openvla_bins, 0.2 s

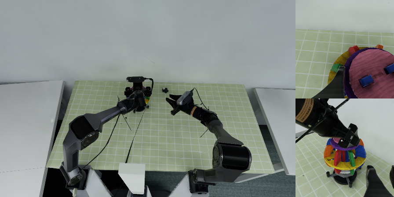R 116 -2 872, -73 -41 54, 67 -62 42, 22. L -55 -50 949, -6 -26 96, 100 -3 6, 84. Camera 944, 2 -55 -83

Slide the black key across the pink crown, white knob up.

129 124 141 134 147 136 58 128 130 121 128 128 128 212
